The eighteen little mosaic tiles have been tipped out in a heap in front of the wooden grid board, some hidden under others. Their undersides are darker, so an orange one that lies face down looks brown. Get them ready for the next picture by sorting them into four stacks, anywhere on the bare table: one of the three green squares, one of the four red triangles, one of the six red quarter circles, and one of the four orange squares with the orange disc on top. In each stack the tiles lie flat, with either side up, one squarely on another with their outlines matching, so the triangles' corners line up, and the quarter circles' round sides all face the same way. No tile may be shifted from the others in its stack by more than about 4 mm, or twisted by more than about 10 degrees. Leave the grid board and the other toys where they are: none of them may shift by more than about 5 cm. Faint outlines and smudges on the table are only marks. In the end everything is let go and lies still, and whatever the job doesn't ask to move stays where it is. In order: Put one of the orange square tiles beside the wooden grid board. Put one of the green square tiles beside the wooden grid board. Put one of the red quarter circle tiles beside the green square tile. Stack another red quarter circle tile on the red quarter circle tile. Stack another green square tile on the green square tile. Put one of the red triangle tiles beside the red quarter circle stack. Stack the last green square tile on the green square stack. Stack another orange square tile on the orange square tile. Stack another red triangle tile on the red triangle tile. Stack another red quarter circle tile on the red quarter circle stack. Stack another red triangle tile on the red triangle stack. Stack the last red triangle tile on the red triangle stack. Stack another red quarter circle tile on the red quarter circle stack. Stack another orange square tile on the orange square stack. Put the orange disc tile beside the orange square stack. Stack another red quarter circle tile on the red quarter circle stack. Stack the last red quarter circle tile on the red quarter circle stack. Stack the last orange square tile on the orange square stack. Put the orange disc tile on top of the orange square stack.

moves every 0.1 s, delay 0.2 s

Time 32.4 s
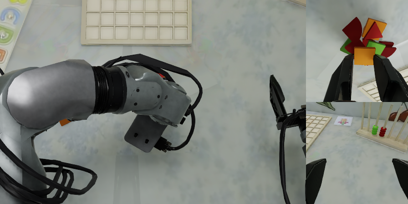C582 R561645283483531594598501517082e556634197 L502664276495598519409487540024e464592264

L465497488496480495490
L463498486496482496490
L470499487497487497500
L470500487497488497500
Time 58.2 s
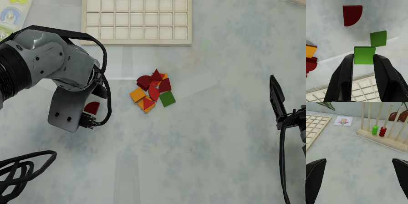C582 R561645283483531594598501517082e556634197 L470662282495600507406493533024e446587258

L488505501499490499490
L491504501499491499490
L494503501499493499490
L496505502500495499490
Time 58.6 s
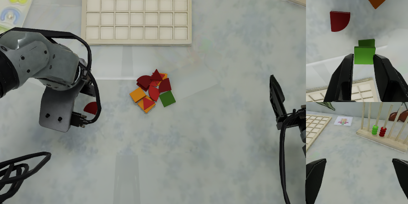C582 R561645283483531594598501517082e556634197 L465664282495600505403494524024e444588257

L498507502
L499508503
L499505503
L499503503
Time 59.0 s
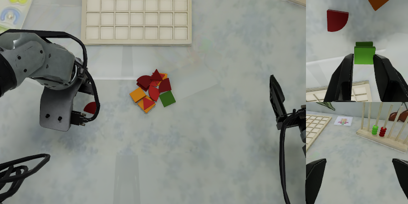C582 R561645283483531594598501517082e556634197 L465666282497600504402496520024e443589257

L499501502
hold
hold
hold
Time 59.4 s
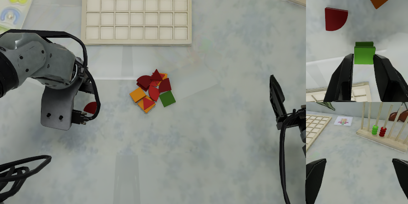C582 R561645283483531594598501517082e556634197 L465666283496600505402496520024e444590258

L499503501499500500490
L500506502499499499490
L499508502498499498490
L499506502
L499505502
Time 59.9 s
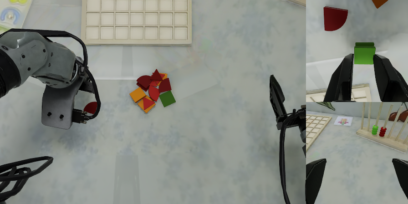C582 R561645283483531594598501517082e556634197 L465668283498600503402497519024e444591258

L499505501
L499504500
L499501500
L500500501
